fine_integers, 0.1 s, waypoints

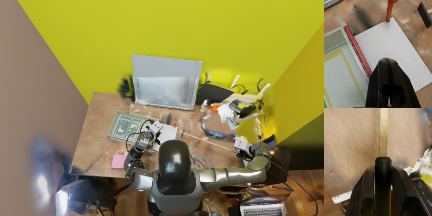R 160 -373 96, 13 27 -95, 89 -45 -1, 18. L 297 68 103, 47 -49 -74, -72 -70 1, 0. Camera -143 41 1156, 50 1 -87, -3 -100 -2
16038,-37288,9560,-25139,-15443,-3802,1807,29716,6756,10344,24794,-10402,9542,0

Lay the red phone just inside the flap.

15883,-37841,9733,-25257,-15380,-3677,0,29084,4533,10684,23327,-12200,10196,0
